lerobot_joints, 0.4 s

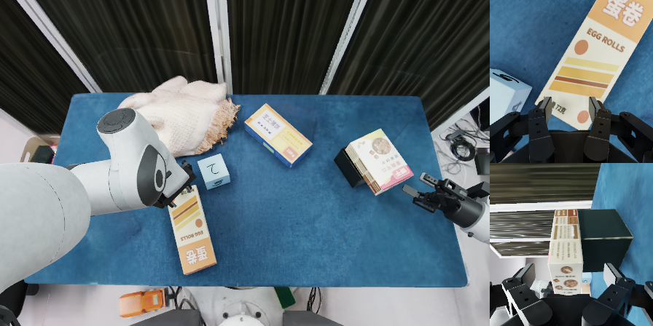R joints -79 47 24 -118 57 96 -110, 438 -456 106, 56 83 -1, -2 1 -100, 85. L joints -6 6 -3 -148 -18 146 93, 404 163 88, -14 -15 -98, -75 67 0, 46. Camera 188 -13 874, 37 0 -93, 1 -100 0
{"right_j1.pos": -79.1, "right_j2.pos": 46.8, "right_j3.pos": 24.1, "right_j4.pos": -117.9, "right_j5.pos": 57.5, "right_j6.pos": 96.4, "right_j7.pos": -109.7, "right_grip.pos": 99, "left_j1.pos": -6.1, "left_j2.pos": 6.0, "left_j3.pos": -2.8, "left_j4.pos": -147.9, "left_j5.pos": -17.7, "left_j6.pos": 145.8, "left_j7.pos": 93.1, "left_grip.pos": 55}

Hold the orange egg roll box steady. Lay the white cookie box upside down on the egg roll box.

{"right_j1.pos": -77.6, "right_j2.pos": 45.6, "right_j3.pos": 26.4, "right_j4.pos": -121.6, "right_j5.pos": 62.2, "right_j6.pos": 100.0, "right_j7.pos": -112.6, "right_grip.pos": 53, "left_j1.pos": -5.7, "left_j2.pos": 11.4, "left_j3.pos": -3.7, "left_j4.pos": -147.6, "left_j5.pos": -19.8, "left_j6.pos": 151.0, "left_j7.pos": 95.3, "left_grip.pos": 55}
